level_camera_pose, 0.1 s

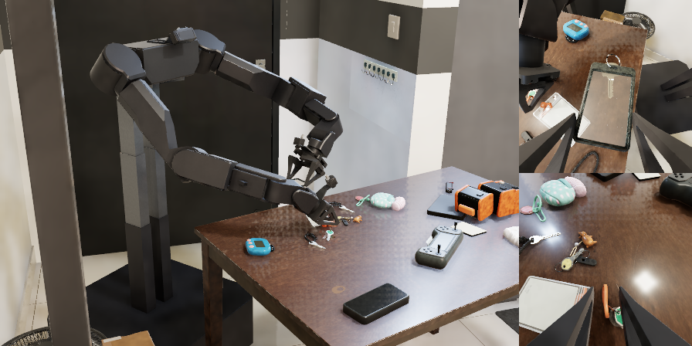R 221 765 1683, 73 63 27, 35 0 -94, 31. L 123 690 1824, -49 71 -51, -73 -1 68, 70. Camera 802, 0 34 94, 100 0 0
R555691671573563527535500406031 L531672706451571449427499568070

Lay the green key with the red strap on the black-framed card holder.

R556692671573563527535500406029 L531672706451571449427499568056
